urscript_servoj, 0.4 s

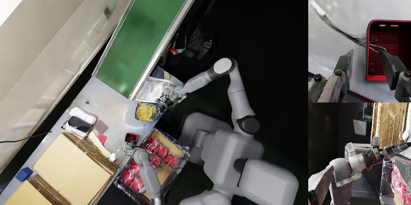R joints -156 -34 81 96 152 -6 -51, 504 -39 232, 42 90 10, 17 4 -98, 88. L joints -6 -47 49 -92 -128 30 -67, 593 219 62, 41 6 -91, 15 -99 0, 37. Camera 499 -93 1322, 3 -6 -100, -93 -37 0
servoj([-2.7233, -0.5885, 1.4178, 1.6773, 2.6476, -0.1129, -0.8932]) # right
rq_move(0) # right
servoj([-0.1106, -0.8125, 0.8619, -1.6012, -2.2407, 0.5222, -1.1768]) # left
rq_move(149) # left

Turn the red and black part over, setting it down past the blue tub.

servoj([-0.1500, -0.8198, 0.9529, -1.5706, -2.2299, 0.5008, -1.1051]) # left
rq_move(150) # left
